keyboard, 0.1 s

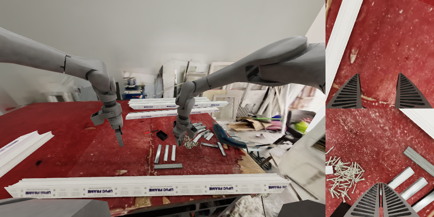R 114 535 431, -1 100 2, -77 1 -64, 4. L -262 443 402, 0 100 0, -41 0 91, 91. Base. Camera 595, 0 49 87, 100 0 0

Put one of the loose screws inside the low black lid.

R> a6 w6 e4 x4
